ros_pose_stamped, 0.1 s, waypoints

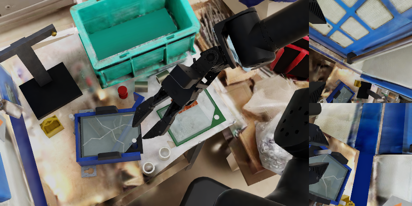R 329 -200 133, 32 79 -52, 92 -38 0, 35. L 265 227 540, 56 -11 -82, -18 -98 1, 108. Camera 178 19 1032, 16 -31 -94, -88 -47 0
right_pose: {position: {x: 0.3288, y: -0.2003, z: 0.1326}, orientation: {x: -0.725, y: -0.485, z: -0.405, w: 0.272}}
right_gripper: {position: 0.0351}
left_pose: {position: {x: 0.2650, y: 0.2274, z: 0.5399}, orientation: {x: 0.950, y: -0.082, z: 0.298, w: 0.032}}
left_gripper: {position: 0.1078}

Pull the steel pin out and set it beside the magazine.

right_pose: {position: {x: 0.3253, y: -0.2006, z: 0.1292}, orientation: {x: -0.724, y: -0.487, z: -0.403, w: 0.274}}
right_gripper: {position: 0.0363}
